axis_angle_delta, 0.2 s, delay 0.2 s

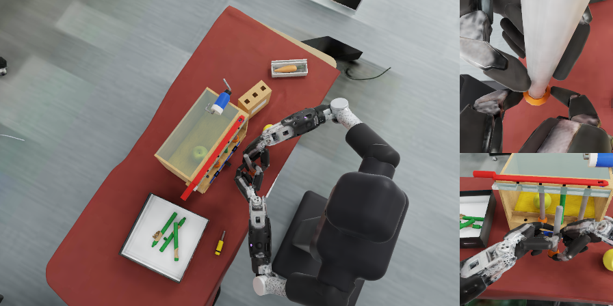R 346 -68 94, -25 69 -68, 96 6 -29, 31, tips 19 12 142, 21 68 146, 4 36 87, -12 31 84, -31 30 83. L 369 -75 155, 31 -95 -5, 91 31 -26, 14, tips 14 24 139, 12 63 144, 15 37 84, 30 31 80, 47 27 75. Camera 324 192 1409, 10 -21 -97, -91 -42 0

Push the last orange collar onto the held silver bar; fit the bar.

right position: 0.9 -3.3 2.9; rotation: -0.41 -0.86 -0.30 5.2; gripper: 5.6; thumb: 0.0 -0.8 0.0; index: 0.1 0.8 0.1
left position: 0.0 0.0 0.0; gripper: 0.0; thumb: 0.0 0.0 0.0; index: 0.0 0.0 0.0
